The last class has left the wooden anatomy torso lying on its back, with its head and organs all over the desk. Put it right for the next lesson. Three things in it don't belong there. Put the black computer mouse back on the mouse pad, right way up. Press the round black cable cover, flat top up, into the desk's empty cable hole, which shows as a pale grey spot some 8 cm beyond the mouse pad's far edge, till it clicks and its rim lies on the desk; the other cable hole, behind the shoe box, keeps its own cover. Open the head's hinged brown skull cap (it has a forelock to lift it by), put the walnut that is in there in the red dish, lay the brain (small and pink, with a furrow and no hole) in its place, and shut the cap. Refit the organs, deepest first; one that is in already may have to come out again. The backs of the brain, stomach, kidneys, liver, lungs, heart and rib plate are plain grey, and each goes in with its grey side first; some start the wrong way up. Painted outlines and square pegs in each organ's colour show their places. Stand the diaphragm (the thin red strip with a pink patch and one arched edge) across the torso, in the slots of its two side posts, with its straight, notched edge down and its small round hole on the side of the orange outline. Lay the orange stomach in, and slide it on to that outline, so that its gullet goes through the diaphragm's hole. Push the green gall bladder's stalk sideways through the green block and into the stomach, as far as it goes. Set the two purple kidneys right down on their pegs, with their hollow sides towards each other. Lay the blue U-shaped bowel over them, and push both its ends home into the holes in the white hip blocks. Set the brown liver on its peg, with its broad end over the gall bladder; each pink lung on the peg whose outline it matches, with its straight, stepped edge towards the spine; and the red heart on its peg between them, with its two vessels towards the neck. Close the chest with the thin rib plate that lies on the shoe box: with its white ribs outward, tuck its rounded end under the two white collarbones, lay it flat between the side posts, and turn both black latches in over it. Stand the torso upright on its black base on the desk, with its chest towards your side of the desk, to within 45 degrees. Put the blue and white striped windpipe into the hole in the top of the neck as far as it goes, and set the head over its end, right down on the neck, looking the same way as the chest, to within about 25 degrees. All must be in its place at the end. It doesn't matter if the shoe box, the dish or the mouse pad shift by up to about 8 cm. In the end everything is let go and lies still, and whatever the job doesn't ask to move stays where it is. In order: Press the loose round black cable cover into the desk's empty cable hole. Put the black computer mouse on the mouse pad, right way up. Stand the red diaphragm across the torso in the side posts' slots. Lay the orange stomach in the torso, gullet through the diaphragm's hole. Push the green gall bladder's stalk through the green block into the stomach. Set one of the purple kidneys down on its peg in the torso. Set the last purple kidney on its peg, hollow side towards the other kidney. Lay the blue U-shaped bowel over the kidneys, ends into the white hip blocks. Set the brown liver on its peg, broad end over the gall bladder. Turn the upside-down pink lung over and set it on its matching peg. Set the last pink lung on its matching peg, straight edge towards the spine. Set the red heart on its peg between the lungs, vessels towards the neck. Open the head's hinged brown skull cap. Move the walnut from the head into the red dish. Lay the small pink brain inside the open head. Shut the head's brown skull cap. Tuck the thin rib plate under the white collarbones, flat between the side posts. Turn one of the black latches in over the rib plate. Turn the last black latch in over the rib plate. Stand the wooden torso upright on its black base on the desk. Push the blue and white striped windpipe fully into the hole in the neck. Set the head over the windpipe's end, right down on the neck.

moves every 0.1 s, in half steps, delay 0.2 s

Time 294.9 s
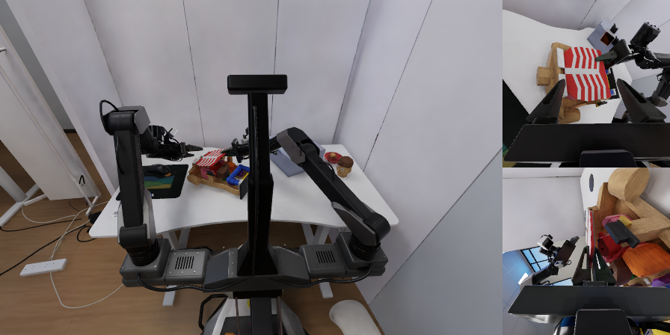C537 R469641457406529515528595486005 L444632447577537552562436455089

R494504500
R494504500
R494506500
R496506498
R496508498
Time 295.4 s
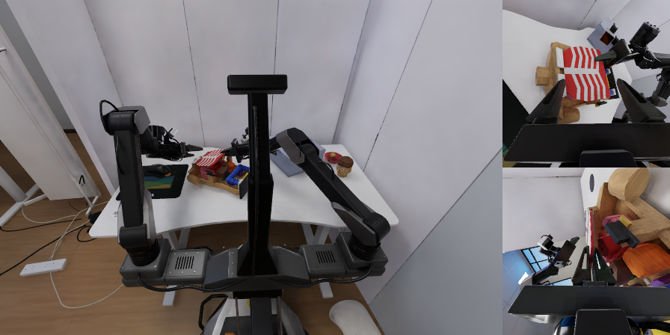C537 R469641457406529515527595487005 L444632447577537552562436455089

R496508498
R494510500
R496510498
R496510498
R496508498
R497508497
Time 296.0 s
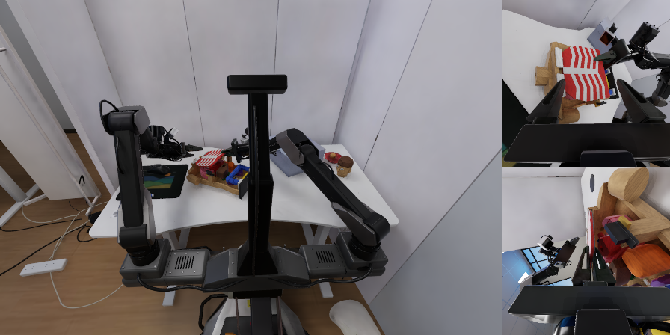C537 R468641457405529515527595487005 L444632447577537552562436455089

R497510497
R497508497
R496506498
R497506497
R497508497
R499504498
hold
R504496502
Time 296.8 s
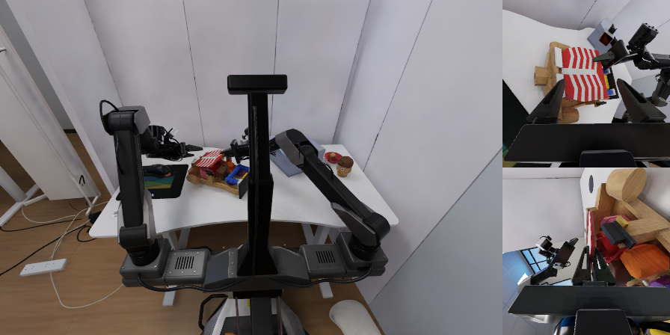C537 R468642457406529516527595487005 L444632447577537552562436455089

R504498502
R504498502
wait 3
R501500502497500500496
R498500501494500500496
R497500503
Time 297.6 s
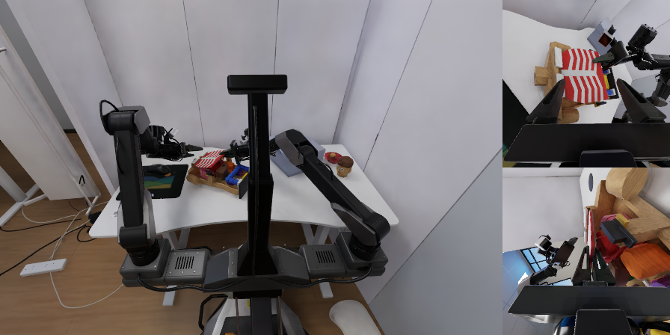C537 R467642457406529515527595487005 L444632447577537552562436455089

R494496505
R494496505
R494496505
R493498504
R493498504
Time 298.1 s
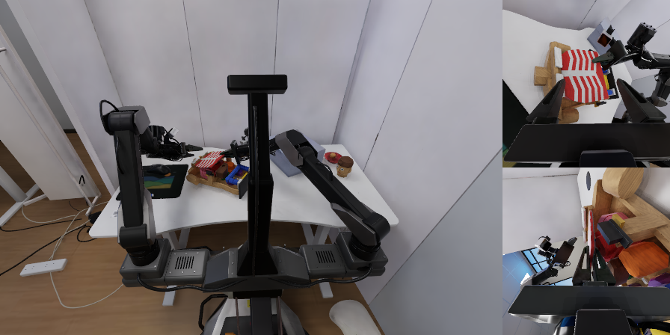C537 R468643457406530514528595484005 L444632447577537552562436455089

R491498505
R491500505
R491500502
R491500502
R491500502
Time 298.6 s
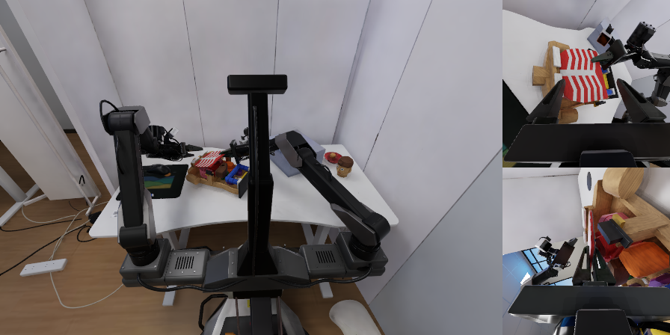C537 R467643458406530514528595484005 L444632447577537552562436455089

R493500501
R494500500
R494500500
R494500500
R496500501
hold
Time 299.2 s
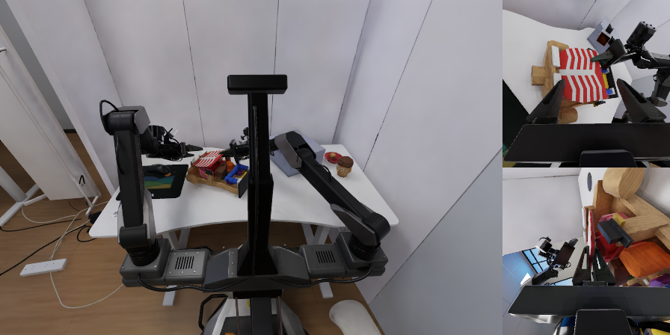C537 R466643458406530514528595484005 L444632447577537552562436455089

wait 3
R499498498
hold
R499496498
R499494498
R499494498
R497494500
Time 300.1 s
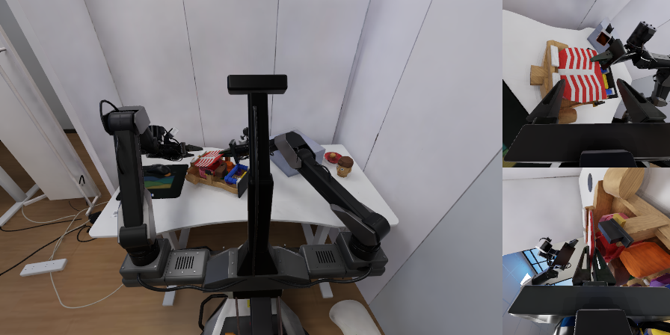C537 R466642458406530515527595484005 L444632447577537552562436455089

R497492500
R497492500
R499490498
R499490498
R499490498
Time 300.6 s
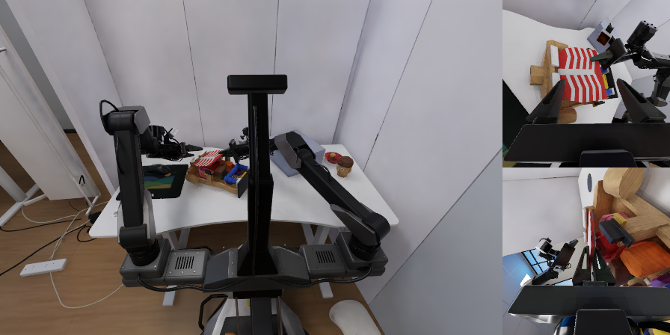C537 R466642458406530515528595484005 L444632447577537552562436455089

R499494498
R499494498
R499494498
R499496498
R499496498
R499496498
R499496498
R499496498
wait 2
R505500506
R505500506
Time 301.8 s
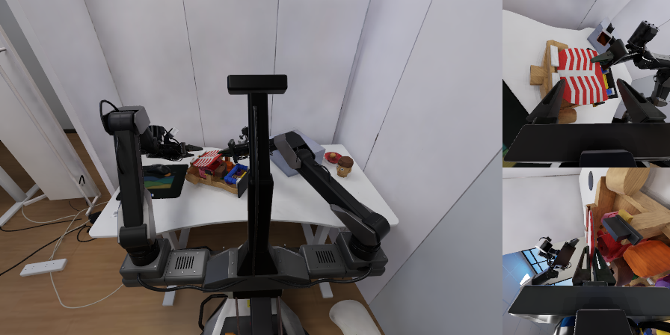C537 R465642457406530514528595484005 L444632447577537552562436455089

R504500505
R504500505
R503502503
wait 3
R500502500502500499496
R497502500
R498502504503498500496
R498504504
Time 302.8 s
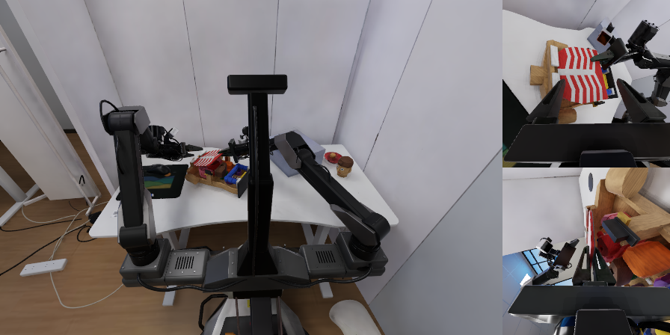C537 R465641458406530515528595484005 L444632447577537552562436455089

R500502506
R500502503
R496502501
R494504500
R494502500
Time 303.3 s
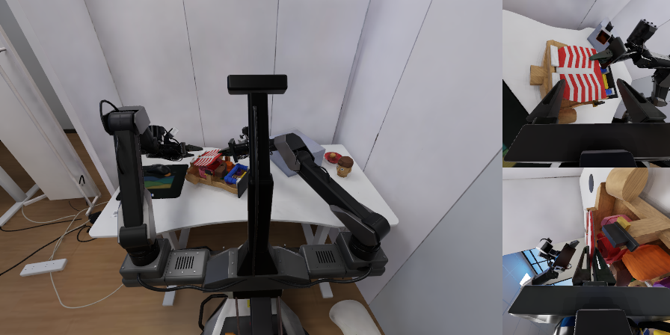C537 R465642459406530514528595485005 L444632447577537552562436455089

R496502501
R494502500
R493500501
R494502500
R496500498
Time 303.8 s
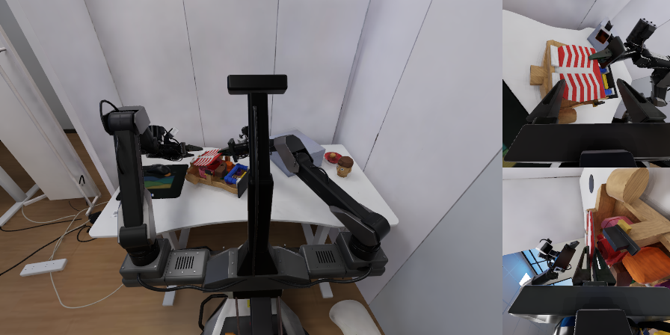C537 R465642460406530514528595485005 L444632447577537552562436455089

R497500497
R497500497
R497502497
R497502497
R497502497
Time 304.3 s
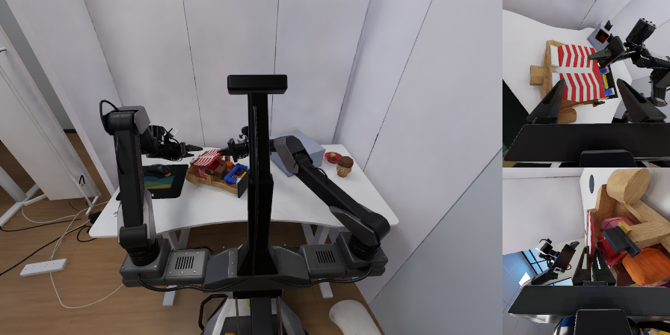C537 R464642460406530514528595486005 L444632447577537552562436455089

R497502497
R497502497
R497502497
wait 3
R497500497
R496498495
R496498495
R497498497
R497500497498500501540
R497500497498500501540
R503502500500500500530
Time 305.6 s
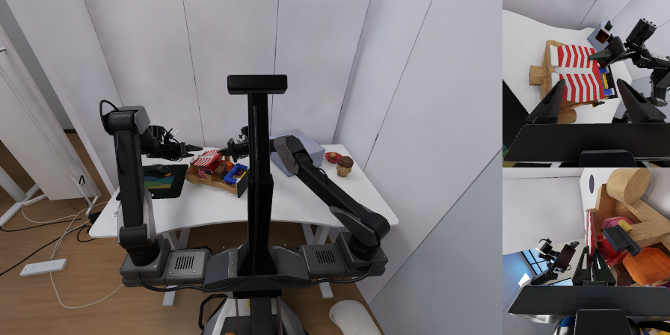C537 R464642459406529515528595486009 L444632447577537552562436455089

R509498511500502500511
R509498511
R508498509
R504500505
hold
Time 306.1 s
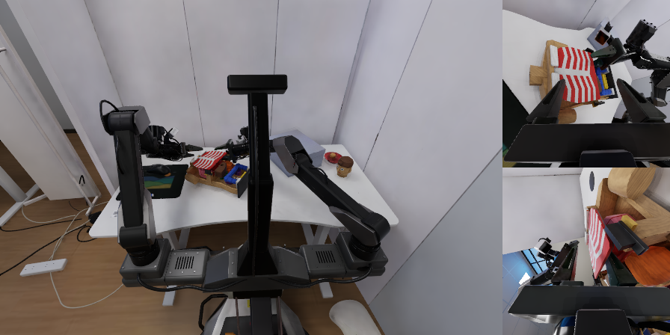C537 R463642458405529514527595486044 L444632447577537552562436455089

R503506500
R504514502
R504514502
R503514500
R502514499
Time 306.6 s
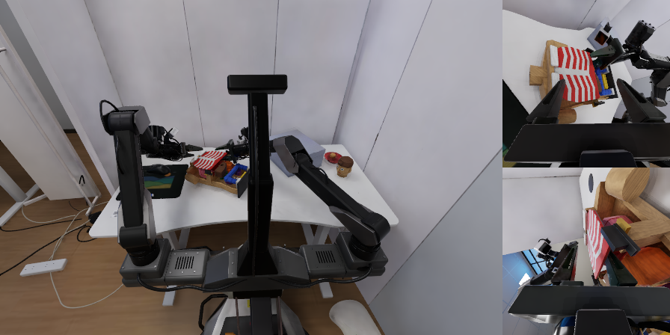C537 R464643459406529515527595486044 L444632447577537552562436455089

R500512497
R509506495
R518504490
R522500489
R523496490
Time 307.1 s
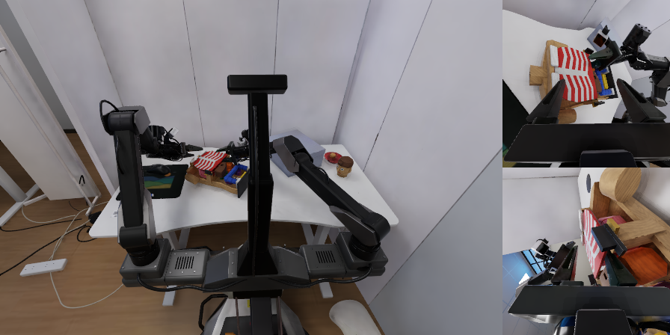C537 R465645458406530515527595485044 L444632447577537552562436455089

R522500489
R522504489
R515492493
R505482496
R499476498
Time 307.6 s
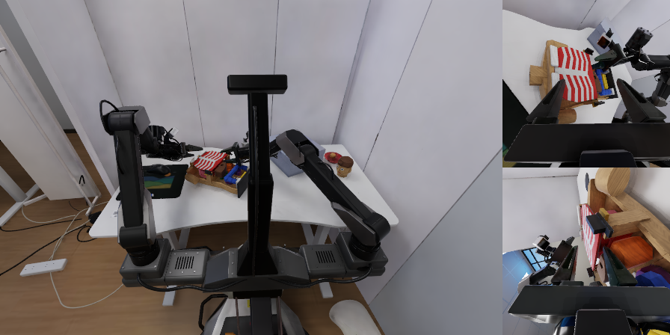C537 R470645456406530515527595485044 L444632447577537552562436455089

R497482497
R499488498
R499488498
R499492498
R496496498
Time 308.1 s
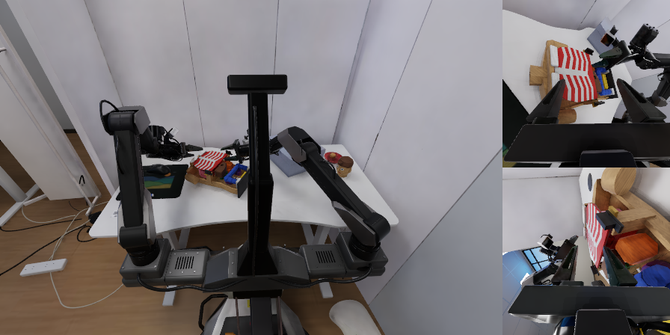C537 R471641456406530515527595485044 L444632447577537552562436455089

hold
hold
R497502497
R497502497
hold
hold
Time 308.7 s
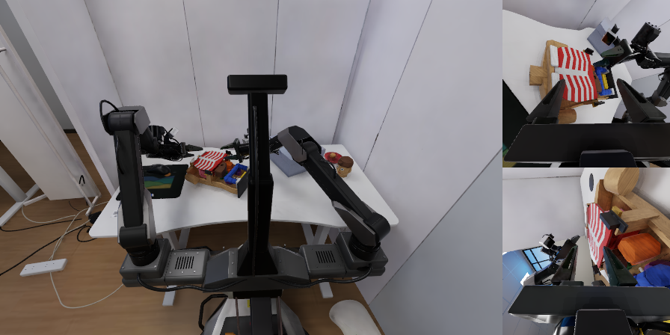C537 R471640456406529515527595485044 L444632447577537552562436455089

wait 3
R507504499494508487460
R514510498488514474460
R514506495486514475470
R513498499489512481490
R508510501494506490500
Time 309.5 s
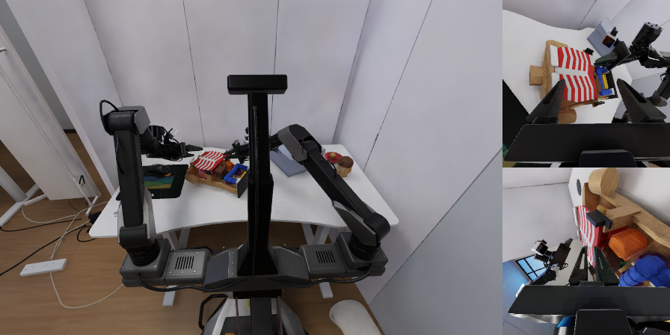C537 R472643456411541518537590477005 L444632447577537552562436455089

R503518503
R503524503
R501526502
R503520500
R504516502
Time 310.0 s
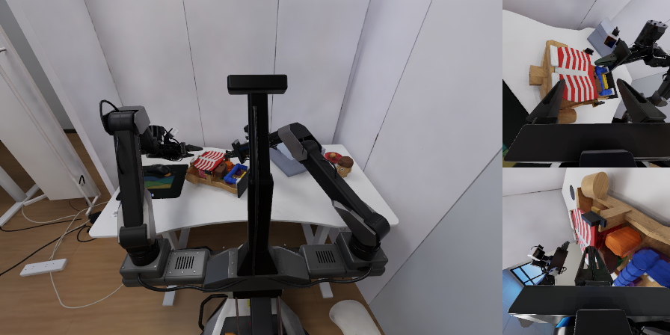C537 R473644456414547520542587474000 L444632447577537552562436455089

R504510502
R503508503
R503506503
R504506502
R503504503
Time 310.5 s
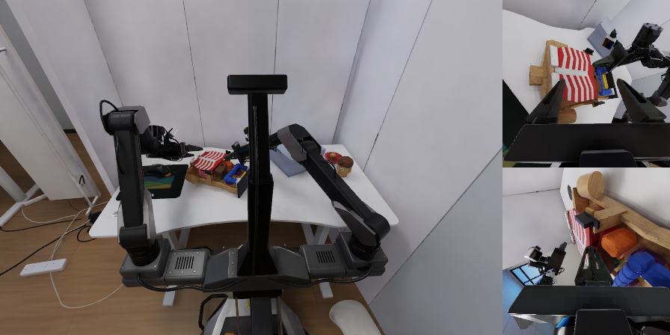C537 R473646456414548520542587473000 L444632447577537552562436455089

R503502503
R503502503
R503502503
hold
hold
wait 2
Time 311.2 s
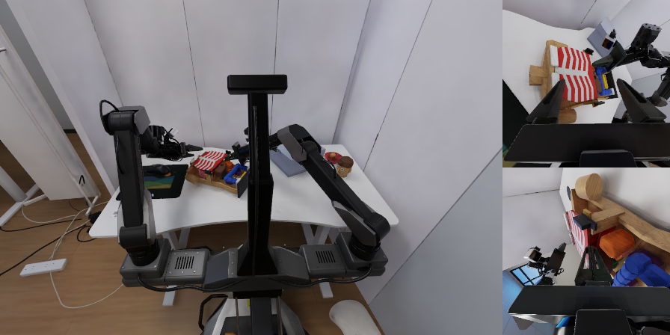C537 R474647456414548520542587473000 L444632447577537552562436455089

hold
R497500500
R494500500
R493500498500498500500
R492500499
R492502499
R493502498
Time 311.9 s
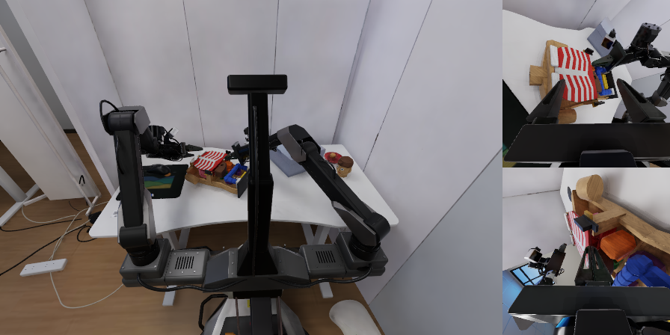C537 R473647456414548520542587473000 L444632447577537552562436455089

R492502497
R490502495
R489500494
R491502492
R492502494
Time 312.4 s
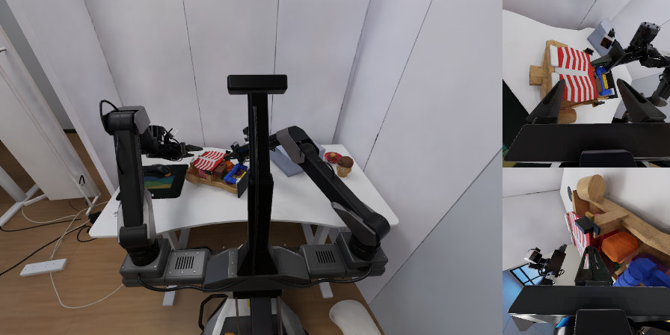C537 R472647457414547520542587474000 L444632447577537552562436455089

R496502495
R496502495
R496502495
R496502495
R496502495
R496502495
R496502495
R496502495
R500500500
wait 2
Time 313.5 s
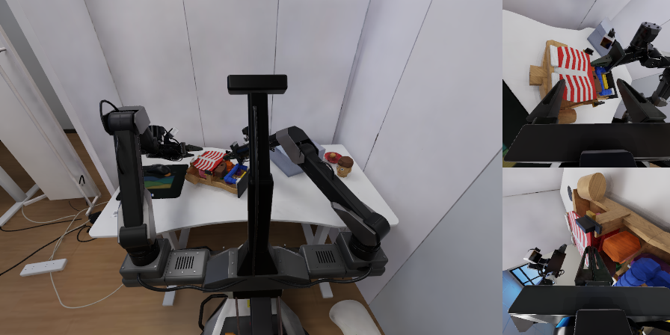C537 R471647457414548520542587473000 L444632447577537552562436455089

hold
R499500498
hold
R497500497
R496500495
R496500493
R495500491
R496498493
R495500494
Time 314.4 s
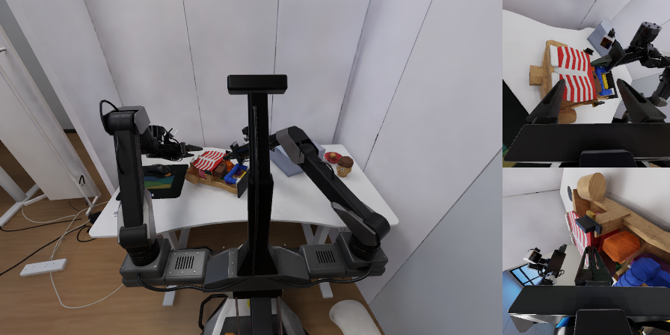C537 R471647457414548520542587473000 L444632447577537552562436455089

R496500495
R496500495
R496500495
R497498497
R504496505
R505498506
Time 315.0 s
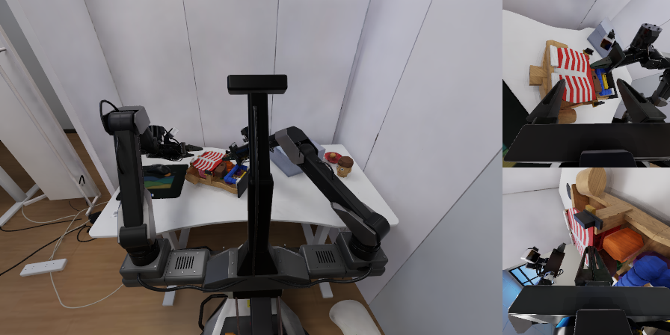C537 R470647455414548519543587473000 L444632447577537552562436455089

R505498506
R505498506
R504498505
R504498505
R503498503
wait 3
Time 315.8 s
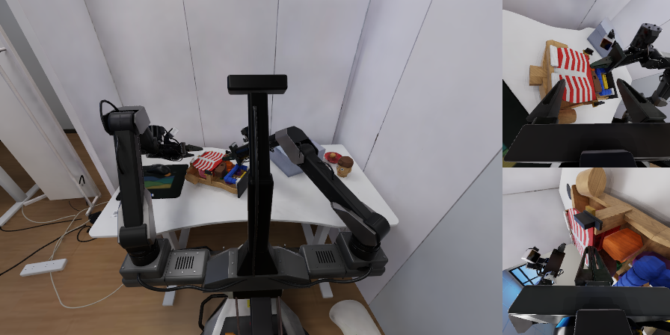C537 R470647455414548519542587473000 L444632447577537552562436455089

L509476508486494499460
L516452515473488500460
R510480496 L532452515463484503460
R518458493 L542466509454482505460
R530440503507502499500 L550490494450480506460
R534434515510504496500 L548504488450478509473
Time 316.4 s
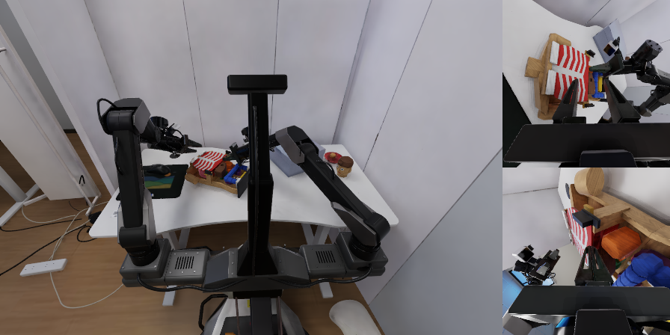C537 R471646455415549519543586473000 L446628449570550550566428480035

R562440528515506493500 L546514476451476514492
R584442536519508489500 L542516472452474518500
R604442537522512486500 L540516460455474521500
R610440535524512485500 L537514457457474524500
R610444523522510483500 L530514450461474528500
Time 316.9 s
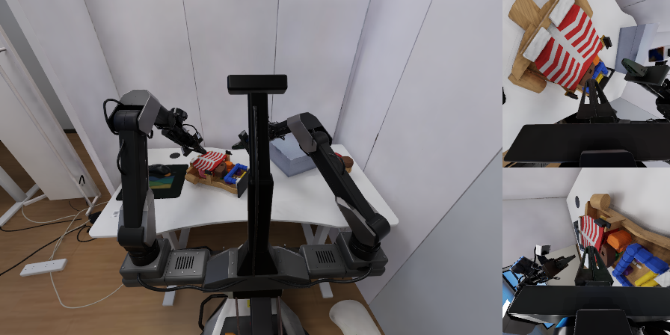C537 R485632460418551528547586481000 L454632443550579536573439532000

R614446518522512483500 L523512448465474533500
R617450507521512482500 L518510445469474538500
R619452500523510480500 L514506446474474541500
R618456493521510479500 L512502453482480537500
R620460486520512477500 L508502461489486533500
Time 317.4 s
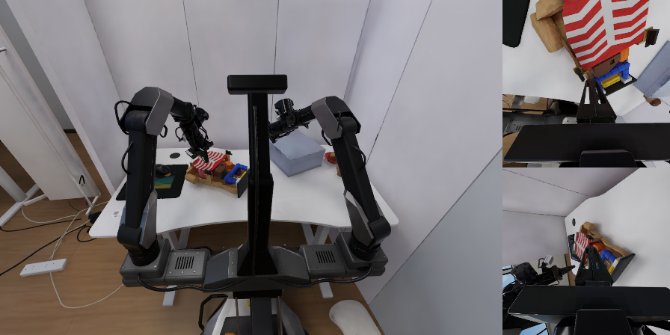C537 R513620465430555545559581493000 L456635431515597518570477568000

R619464476519510476500 L503506470494488527500
R618466469519510476500 L505512475497492521500
R616472460517510474500 L505516488499498511500
R614476451516510473500 L506518495
R610482441515510471500 L502516499
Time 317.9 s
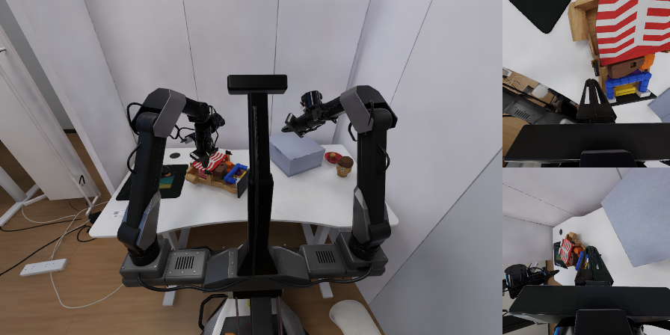C537 R542611460446559560574567501000 L456636423489599511562498578000

R608484435515510471500 L500514497
R604492428512510471500 L500508497
R600496423511510470500 L500504497
R594504416509510468500
R590506411508510467500
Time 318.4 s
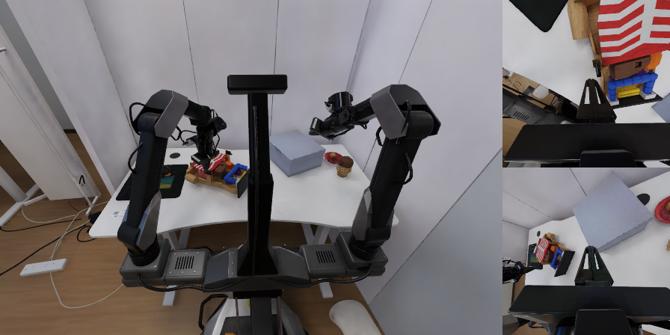C537 R568608445467562571589546502000 L457638423488599511562499578000

R582514405505510466500
R578520403505510466500
R563526408503508470500
R554526416502508475500
R539522435500506479500
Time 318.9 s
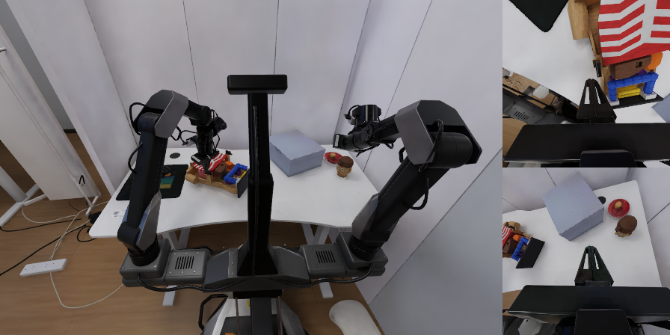C537 R589611423491564576598518497000 L457639423488599511563499578000

R530518450500506482500
R521514463499504487500
R516514470499502490500
R508508482500502494500
R503502492
